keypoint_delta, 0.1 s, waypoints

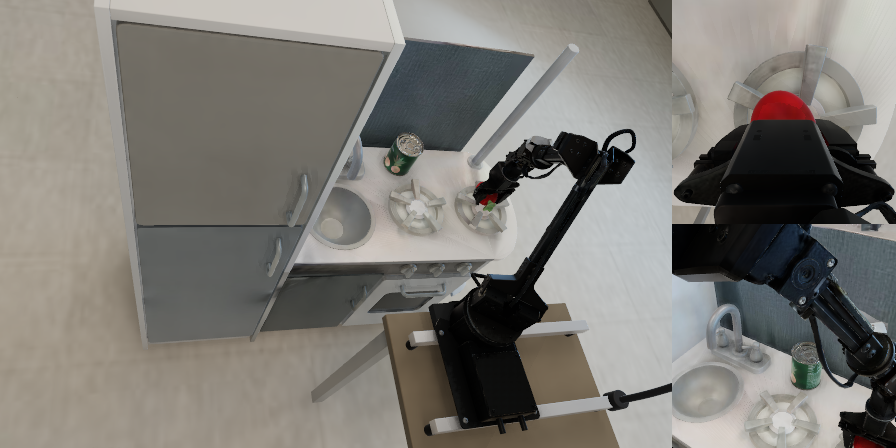R 600 833 622, 1 100 1, 98 -1 21, 44. Camera 898, 24 83 50, 96 -28 0

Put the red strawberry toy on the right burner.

R520521498505499497486501490
